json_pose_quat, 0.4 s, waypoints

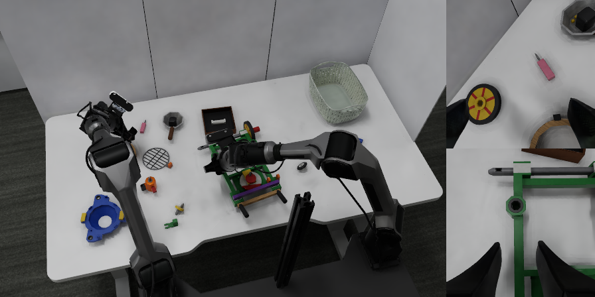R 316 66 85, 49 9 -87, 18 -98 1, 34. L 533 353 93, 59 -24 -77, -70 -64 -33, 99. Camera -433 230 1231, 57 -12 -81, -21 -98 0
{"right": {"position": [0.316, 0.066, 0.085], "rotation": [0.021, -0.962, -0.088, -0.259], "gripper": 0.034}, "left": {"position": [0.533, 0.353, 0.093], "rotation": [0.028, -0.840, 0.426, -0.335], "gripper": 0.099}}

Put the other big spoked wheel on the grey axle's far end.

{"right": {"position": [0.317, 0.066, 0.085], "gripper": 0.035}, "left": {"position": [0.567, 0.399, 0.094], "rotation": [-0.034, -0.893, 0.250, -0.372], "gripper": 0.100}}
